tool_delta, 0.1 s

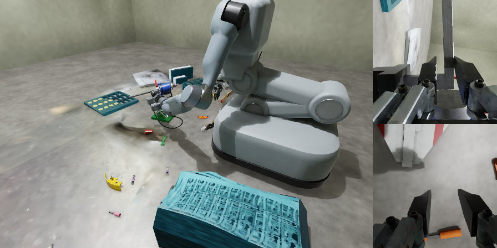R 244 654 1392, -9 99 -8, -63 -12 -77, 32. L -246 554 1278, -51 4 86, -15 -99 -4, 19. Camera 770, 0 54 84, 100 -1 0

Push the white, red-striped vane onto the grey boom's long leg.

R517489508503501506499 L500500500500500500501
